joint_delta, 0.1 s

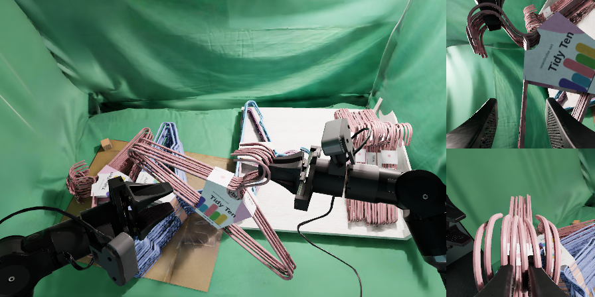R joints 18 75 -86 71 60 -43, 245 -31 469, 27 95 -17, 84 -32 -43, 10. L joints -20 55 -86 -37 66 113, 186 140 468, 53 -78 -33, -36 15 -92, 40. Camera 2 3 910, 54 8 -84, 3 -100 -8

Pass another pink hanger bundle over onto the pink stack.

R507484496534515501490 L497512496500517505499
